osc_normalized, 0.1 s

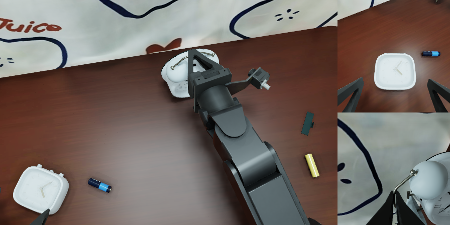R 634 -39 154, 96 20 -17, -17 -4 -98, 4. L 414 312 87, 63 -36 -69, -50 -87 -1, 99. Camera 352 48 739, 29 -4 -96, -13 -99 0

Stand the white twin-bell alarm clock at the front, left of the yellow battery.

[0.001, 0.002, 0.034, 0.000, 0.000, 0.000, 1.00, 0.000, 0.000, 0.000, 0.000, 0.000, 0.000, -1.00]
